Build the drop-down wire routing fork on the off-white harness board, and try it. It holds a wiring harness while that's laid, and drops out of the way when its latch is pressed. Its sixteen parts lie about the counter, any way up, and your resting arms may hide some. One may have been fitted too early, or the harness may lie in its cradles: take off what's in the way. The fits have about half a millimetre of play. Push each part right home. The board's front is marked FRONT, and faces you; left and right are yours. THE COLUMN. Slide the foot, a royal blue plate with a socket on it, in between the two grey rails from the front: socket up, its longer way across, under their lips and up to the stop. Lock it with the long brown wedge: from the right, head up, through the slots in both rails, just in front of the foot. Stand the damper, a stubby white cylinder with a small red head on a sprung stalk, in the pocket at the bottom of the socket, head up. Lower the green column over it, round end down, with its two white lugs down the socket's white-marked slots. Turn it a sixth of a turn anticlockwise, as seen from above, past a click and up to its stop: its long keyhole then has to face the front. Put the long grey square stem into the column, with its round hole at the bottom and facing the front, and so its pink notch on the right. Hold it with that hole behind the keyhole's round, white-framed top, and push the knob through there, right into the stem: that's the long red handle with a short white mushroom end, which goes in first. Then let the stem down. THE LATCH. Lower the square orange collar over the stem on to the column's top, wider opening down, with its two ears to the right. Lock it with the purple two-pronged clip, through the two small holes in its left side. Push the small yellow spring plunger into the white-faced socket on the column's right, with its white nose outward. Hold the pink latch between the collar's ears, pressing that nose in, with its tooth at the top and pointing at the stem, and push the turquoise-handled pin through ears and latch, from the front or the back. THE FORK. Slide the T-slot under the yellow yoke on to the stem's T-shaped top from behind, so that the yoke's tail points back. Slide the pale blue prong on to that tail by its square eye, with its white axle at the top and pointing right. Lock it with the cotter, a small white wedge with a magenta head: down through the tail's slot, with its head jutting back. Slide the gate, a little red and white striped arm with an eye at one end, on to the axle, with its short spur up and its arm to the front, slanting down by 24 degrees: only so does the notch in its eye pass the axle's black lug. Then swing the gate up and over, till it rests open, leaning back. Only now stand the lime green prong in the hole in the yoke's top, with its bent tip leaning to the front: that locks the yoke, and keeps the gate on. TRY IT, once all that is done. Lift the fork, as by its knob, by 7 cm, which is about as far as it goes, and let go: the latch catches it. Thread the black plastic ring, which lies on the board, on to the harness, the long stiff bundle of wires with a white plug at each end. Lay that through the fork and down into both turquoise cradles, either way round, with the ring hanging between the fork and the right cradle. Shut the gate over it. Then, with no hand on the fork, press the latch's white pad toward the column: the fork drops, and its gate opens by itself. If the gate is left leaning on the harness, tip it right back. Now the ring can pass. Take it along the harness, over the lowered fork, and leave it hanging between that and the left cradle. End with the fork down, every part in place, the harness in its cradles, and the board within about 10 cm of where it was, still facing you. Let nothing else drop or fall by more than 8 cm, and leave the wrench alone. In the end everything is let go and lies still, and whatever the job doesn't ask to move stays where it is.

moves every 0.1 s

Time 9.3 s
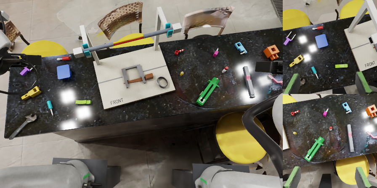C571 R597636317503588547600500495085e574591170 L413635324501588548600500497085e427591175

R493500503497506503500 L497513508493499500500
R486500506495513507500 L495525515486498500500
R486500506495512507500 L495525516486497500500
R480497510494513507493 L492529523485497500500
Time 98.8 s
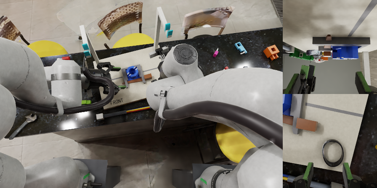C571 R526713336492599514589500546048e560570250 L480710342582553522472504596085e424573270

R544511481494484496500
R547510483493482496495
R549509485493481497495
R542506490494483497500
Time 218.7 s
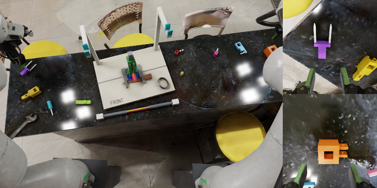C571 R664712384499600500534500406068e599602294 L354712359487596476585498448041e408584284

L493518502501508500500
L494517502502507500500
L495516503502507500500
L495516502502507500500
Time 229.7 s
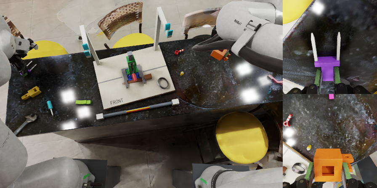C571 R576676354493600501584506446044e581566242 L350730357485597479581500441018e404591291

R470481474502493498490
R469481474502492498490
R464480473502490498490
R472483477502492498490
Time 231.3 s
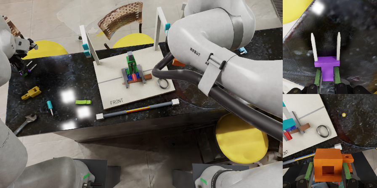C571 R533661339494600501599506486044e580565230 L350730357485597479581500441018e404591291

R466492508501489497490
R464494512501488497490
R458494515500487497490
R466496513500489497490
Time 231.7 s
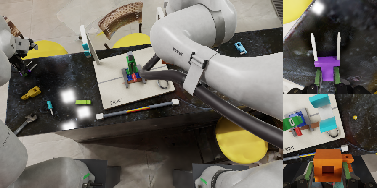C571 R523659340495600501600505497044e576565234 L350730357485597479581500441018e404591291

R464497515500489497490
R462497518500488497490
R457497520501487497490
R466497517501490497490
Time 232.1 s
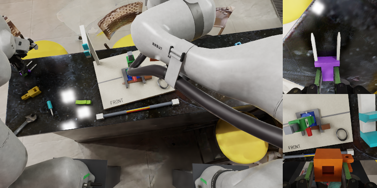C571 R511659344496600500600504509044e572566241 L350730357485597479581500441018e404591291

R464499517501489497490
R463499518501487497490
R471499516501490497490
R469501517501490497490
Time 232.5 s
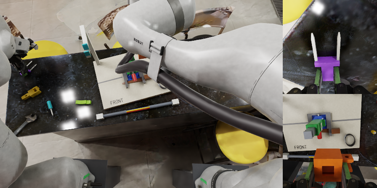C571 R501659347496600500598504520044e567568247 L350730357485597479581500441018e404591291

R470502517501490497490
R476501515501492497490
R478504514501495497490
R481506513502497497490
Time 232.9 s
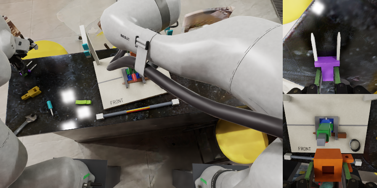C571 R494661349496600499596504526044e563570253 L350730357485597479581500441018e404591291

R483507512502498497490
R485506510502499497490
R489503509502500497490
R493503508502500497490
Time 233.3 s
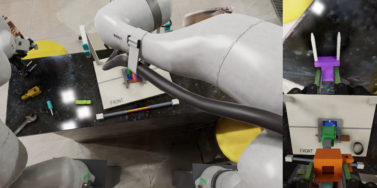C571 R490664351497600498596503528044e560572256 L350730357485597479581499441018e404591291

R496504507503501497490
R497506506503501498490
R497507505503501498490
R496508505503501498490
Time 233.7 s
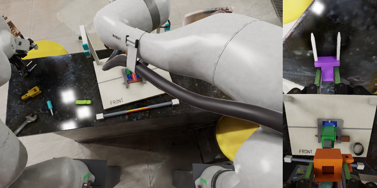C571 R490666351498600497596503528044e559573257 L350730357485597479581499441018e404591291

R496506505504501498490
R496504506504501499490
R496501506504501499490
R496500506504501499490
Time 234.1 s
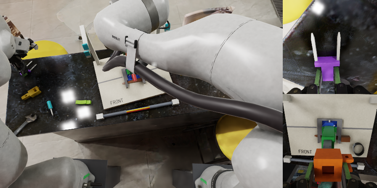C571 R490667351498600496596503528044e559573258 L350730357485597479581499441018e404591291

R497499506504501499490
R497499506504501499490
R497500505504501499490
R497500503503501499490
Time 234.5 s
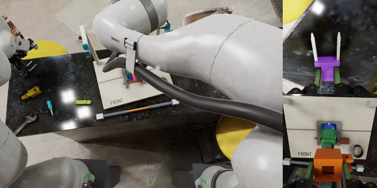C571 R489667352499600499596501528044e559573258 L350730357485597479581499441018e404591291

hold
hold
hold
hold
